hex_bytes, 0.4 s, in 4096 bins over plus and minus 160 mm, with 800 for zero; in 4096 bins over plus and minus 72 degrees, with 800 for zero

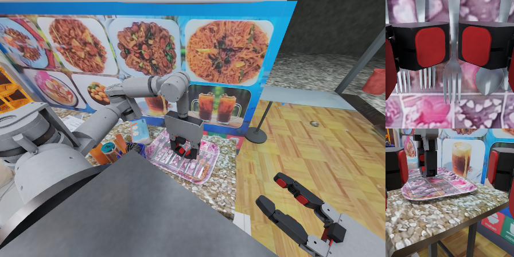R 286 488 199, -64 -1 77, 77 -1 63, 106. L -41 637 445, 0 100 -1, -88 0 48, 2. Base. Head 35 43. Camera 665, 0 68 73, 100 0 0

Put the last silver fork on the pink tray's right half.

8008008008008008000007F68067FD800800800DE8800800800800800
